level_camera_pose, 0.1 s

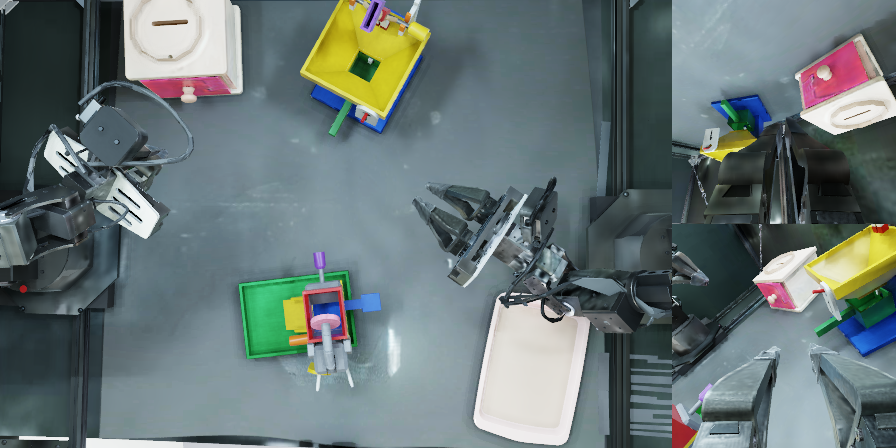R 99 712 69, -80 8 59, 56 46 69, 20. L -247 673 118, 35 79 50, -77 -6 63, 0. Camera 876, -3 100 5, 100 3 0
R525678267420508559556546569020 L438668280535579550423494563000

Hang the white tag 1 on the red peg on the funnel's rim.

done
